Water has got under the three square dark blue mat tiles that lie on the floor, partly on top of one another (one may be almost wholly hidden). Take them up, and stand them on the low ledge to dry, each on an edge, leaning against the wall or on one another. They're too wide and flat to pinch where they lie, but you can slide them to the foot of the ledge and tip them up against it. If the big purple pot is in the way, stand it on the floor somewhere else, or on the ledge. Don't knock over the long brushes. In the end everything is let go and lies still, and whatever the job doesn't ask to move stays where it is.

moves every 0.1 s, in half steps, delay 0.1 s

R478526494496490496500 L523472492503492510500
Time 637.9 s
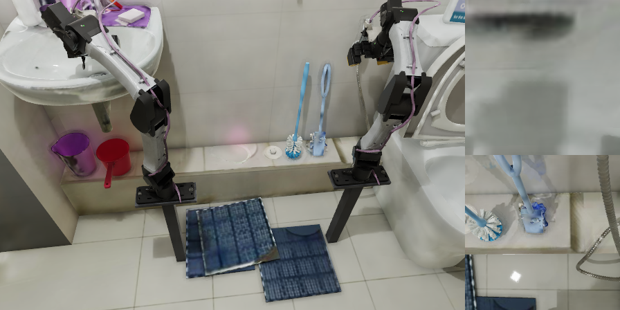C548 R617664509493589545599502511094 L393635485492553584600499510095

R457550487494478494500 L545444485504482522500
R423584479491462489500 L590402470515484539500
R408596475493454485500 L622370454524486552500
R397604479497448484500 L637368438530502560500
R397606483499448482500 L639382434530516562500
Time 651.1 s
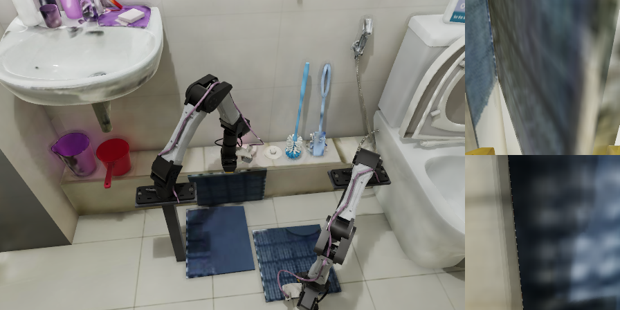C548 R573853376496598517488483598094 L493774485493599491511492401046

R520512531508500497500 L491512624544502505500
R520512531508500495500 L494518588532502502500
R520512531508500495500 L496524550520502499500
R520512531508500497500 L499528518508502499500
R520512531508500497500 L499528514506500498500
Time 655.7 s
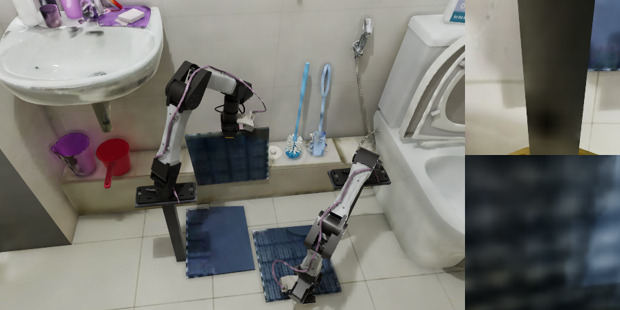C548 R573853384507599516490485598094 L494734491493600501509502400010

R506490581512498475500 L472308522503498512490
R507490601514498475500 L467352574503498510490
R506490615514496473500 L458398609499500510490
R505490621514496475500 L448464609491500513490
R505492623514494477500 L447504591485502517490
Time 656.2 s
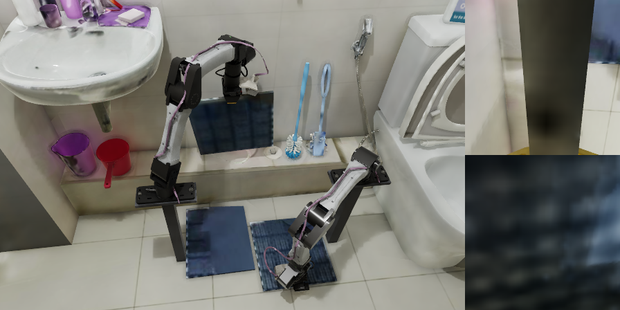C548 R570853398518597518491484598094 L495702507495599510511510401010

R505492623513492481500 L461522543483504515490
R507494625513488483500 L475520516487506509490
R507496627511488489500 L482526495492506505490
R507498625511486493500 L489530491496504504490
R506500609508486495500 L494530494
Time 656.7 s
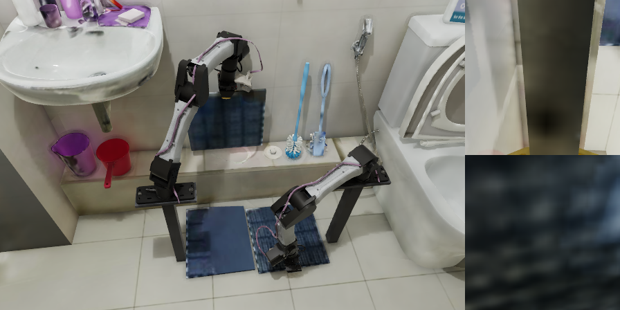C548 R567852418526595519492483598094 L490710517488599502511504401010

R502500590508484499500 L498512500
R499502572510486499500 L499494508508502495490
R501502564512486499500 L499490508508502495490
R517492567525486494500 L500484504508502495490
R537482579539484491500 L500482502508502495490
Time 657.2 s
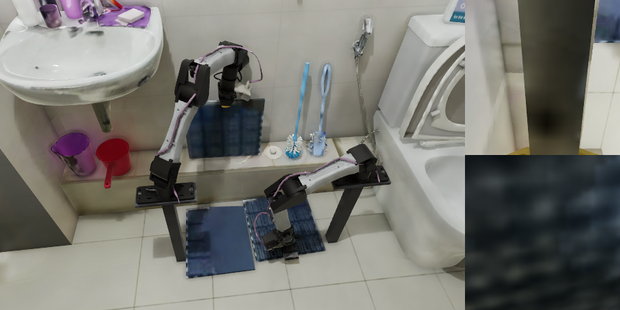C548 R565853430524595519489483598094 L489718516486599499510501401010

R552474592553484486500 L498482502506502496490
R563468605563484482500 L498478502506502494490
R563468603561484482500 L498482502506500496490
R563468603557486482500 L498486498506500496490
R565470603555488482500 L498490498
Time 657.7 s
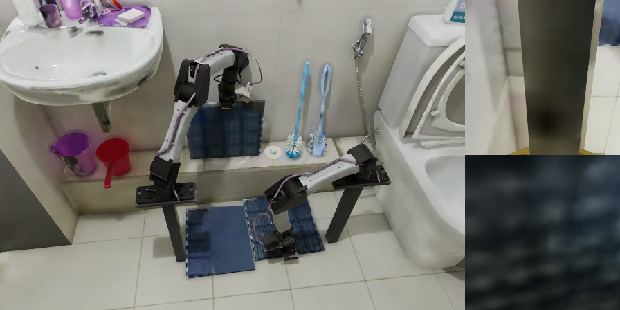C548 R564852430522595524486479597094 L490721516487599501509502400010

R565470603553490482500 L496496500
R565470603553490482500 L496508502
R565470603553490482500 L496518502
R565470603553490482500 L498516502
R565470603553490482500 L498516502
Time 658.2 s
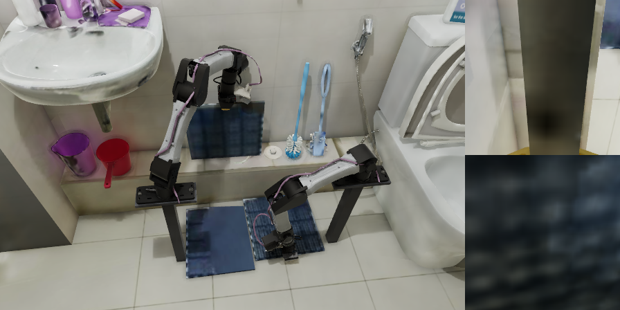C548 R564852430521595524486479597094 L489721516488599502509504400010

R565470603553490482500 L498516502
R565470603553490482500 L498516504
R565470603553490482500 L498516504
R565470603553490482500 L498516504
R565470603553490482500 L498516504
R565470603553490482500 L498516504
R563448605553490486500 L500506504500500500514
R563426607553490488500 L502498506500500502500
R558402608553490490500 L499500520504500502505
R556390612555490486500 L496500532508500505494
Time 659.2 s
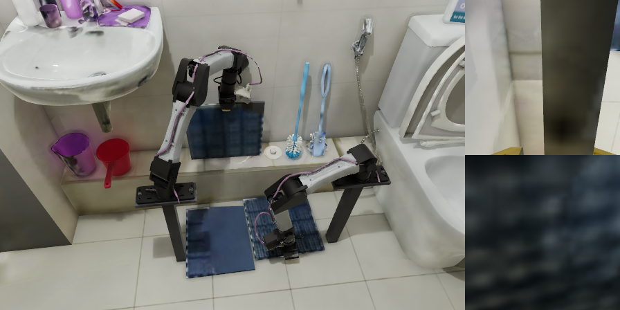C548 R564849430519596523487479597095 L490721517488599504509505401021

R550378618555490486500 L491504539514500505504
R542368621555492486500 L491506543520500503508
R529350632549494489500 L491506539540500505534
R512342641543496491500 L488504533558500508530
R493346656530498496495 L488464523552500506517
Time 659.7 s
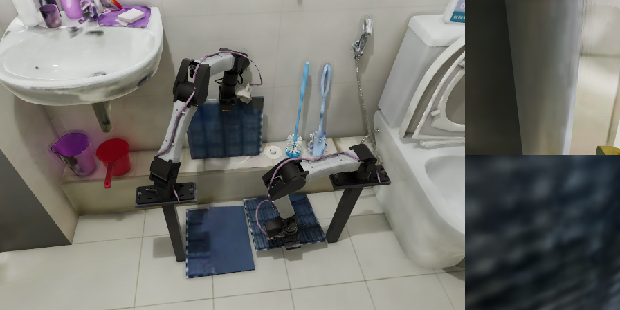C548 R563829433517596522488480597095 L489725521485598515509516402046

R474360667522498500495 L502414532544498499500
R459376680516496503487 L509404513528498496500
R447386689516492507489 L507410482516496497500
R448394701519490511480 L517430427506496498500
R443398712527490520485 L522452383498496500500
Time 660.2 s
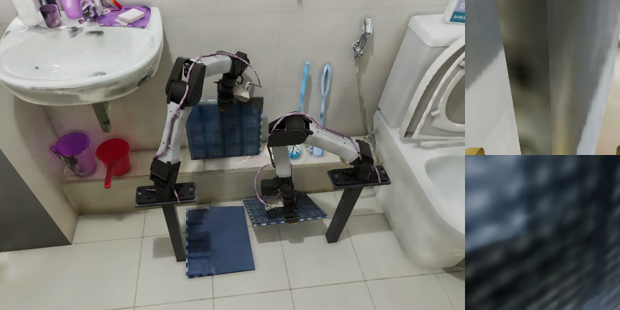C548 R561804446521598496493506600081 L488717521483593532508533406055

R454402719532492532478 L521500351492494501505
R466406726537494543484 L515534345490492499505
R486418726538496555481 L506572360492486497509
R504432721536496561488 L507592378495484492506
R514456701540494559491 L513604395499482486510
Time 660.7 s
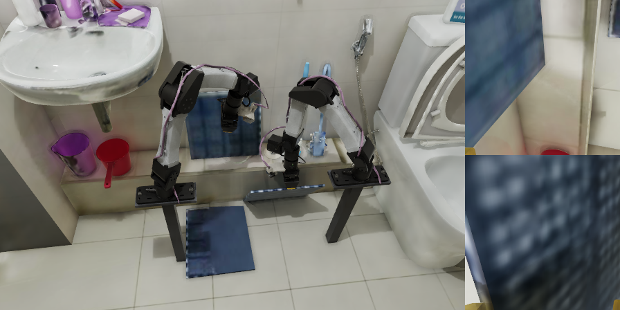C548 R559783470498598481497519598051 L491724492479595524505525403064

R521476678544490553500 L521608401501482482507
R522496644546486535500 L529610404503482480510
R524508620544486523500 L533610406504482478506
R525518598537490509500 L533618404502482478510
R526524582532492502500 L529630400499482480507
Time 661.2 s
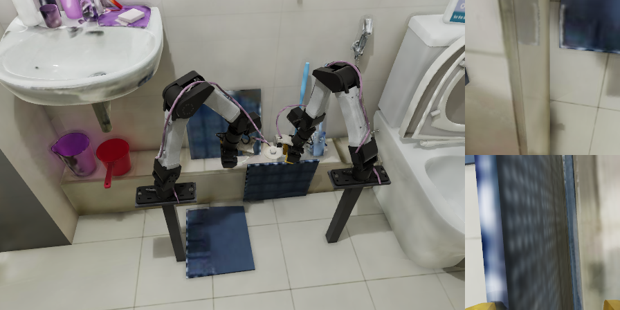C548 R557774497457590495495503600045 L491747468480596520511522403079

R529532542519494493500 L523636397497482482510
R532536504505494488500 L525634398497480482506
R534536498505496484500 L523632401497482480507
R534536498505498482500 L521632399499484480500
R534536498505500482500 L515634399501490480500
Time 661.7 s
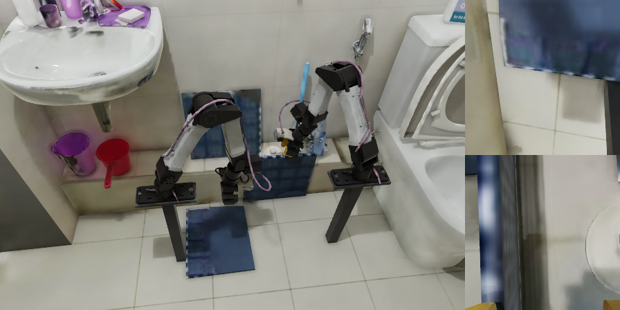C548 R556773505451587502492493599045 L491775446482597516515519403092

R534536498503500482500 L511634399503494480500
R534536498503500482500 L507634400504496478500
R534536498503500482500 L505634402504496478500
R534536498503500482500 L507636400502496478500
R534536498503500482500 L507634398502496478500
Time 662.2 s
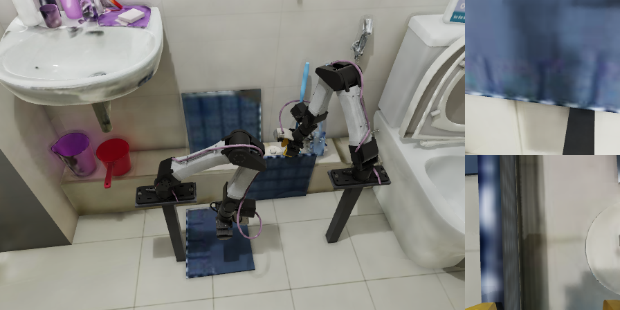C548 R556773505451587502492493599045 L487803425487597520509521403093

R534536498503500482500 L503632404501496482500
R534536498503500482500 L494628413501496486500
R534536498503502482500 L488620437501490492500
R534536498503502482500 L485610459500488496500
R534536498503502482500 L483606479500486500500
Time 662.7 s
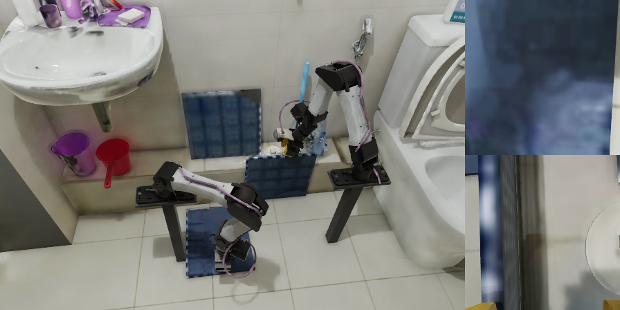C548 R556773505451587502492493599045 L489831406499598521505521402093

R534536498503502482500 L483606491502488502500
R534536498503502482500 L476586498502492506500
R534536498503502482500 L470566502503496510500
R534536498503502482500 L467534508505496510500
R534536498503502482500 L473516508505496510500
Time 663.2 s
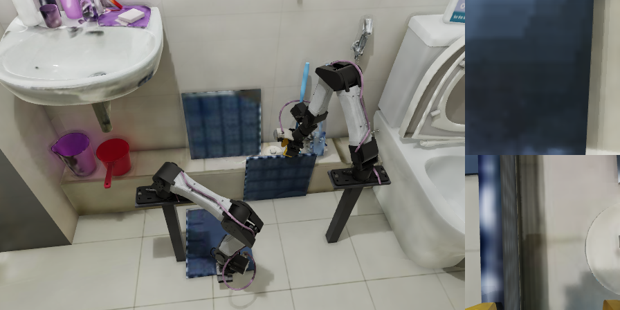C548 R556773505451587502492493599045 L490849402501598519510519402093

R534536498503502482500 L471504510503498510500
R534536498503502482500 L471502512503498510500
R534536498503502482500 L471502512503498510500
R534536498503502482500 L471502512503498508500
R534536498503502482500 L471502512503498508500
R534536498503502482500 L471502512503498508500
R534536498503502482500 L471502512503498508500
R534536498503502482500 L471502512503498508500
R534536498503502482500 L473502512503498508500
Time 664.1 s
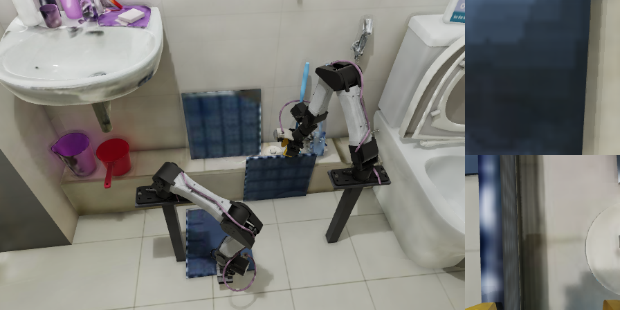C548 R556773505451587502492493599045 L490850402500598519511519402093

R534536498503502482500 L477500510503500508500
R534536498503502482500 L486500505502500506500
R534536498503502482500 L494500502
R534536498503502482500
R534536498503502482500
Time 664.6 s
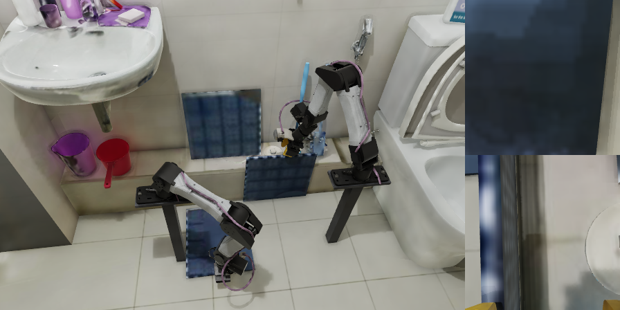C548 R556773505451587502492493599045 L487851403497598520511520403093

R534536498503502482500
R526512500503500486500 L498510502
R516490501505498490500 L500520502
R508470497504498496509 L500524500
R498450494502496502509 L498520502
R492468477497496512529 L500516502
R486494467493496518524 L502514500
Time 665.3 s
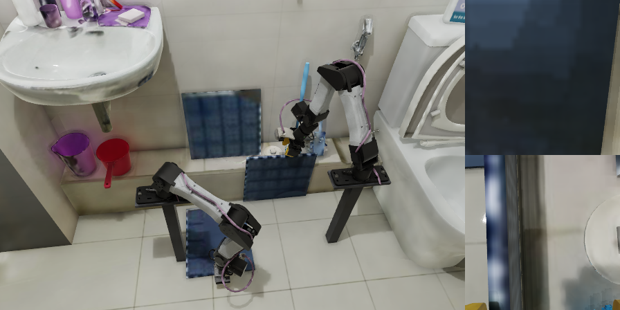C548 R557770505453588504492492599058 L486854403497598520511521403093

R487534463487496517508 L502514500
R482556475483498515495 L502514500
R479562486485498515492 L500512500
R474554500487500515495 L496510502
R473528506495500516460 L496510502
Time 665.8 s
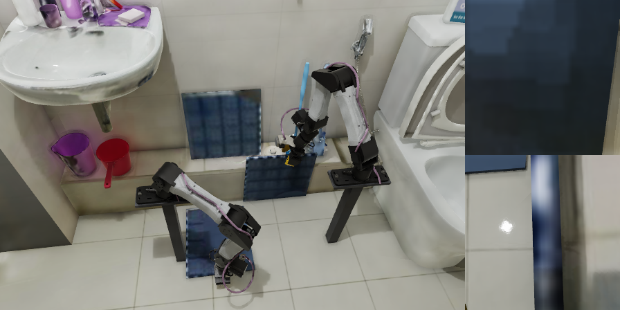C548 R557780499449586495491500600069 L487855403496598521511521403093

R482514505497500512460 L496510502
R488506497495500508460 L496510502
R488502497497500508470 L496510502
R490504495495500508479 L496510502
R490506503500500506491 L496510504
